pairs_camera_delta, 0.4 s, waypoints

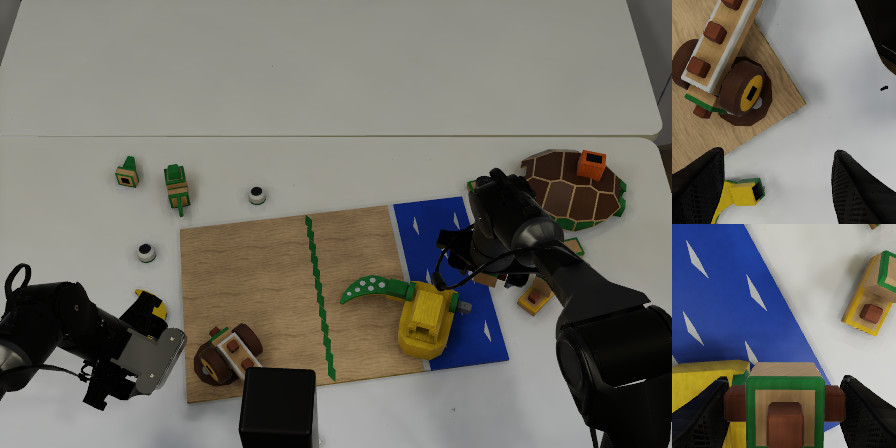R 210 65 1143, 9 40 91, 93 29 -21, 53. L -229 178 1037, 30 40 87, -43 87 -26, 55. Camera 1082, 0 -58 -82

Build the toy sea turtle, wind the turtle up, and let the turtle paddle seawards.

R: position x=+62 y=+21 z=+25 rotation rx=+1.4 ry=+12.9 rz=+16.9 grip=-40 | L: position x=+0 y=+0 z=+0 grip=+1
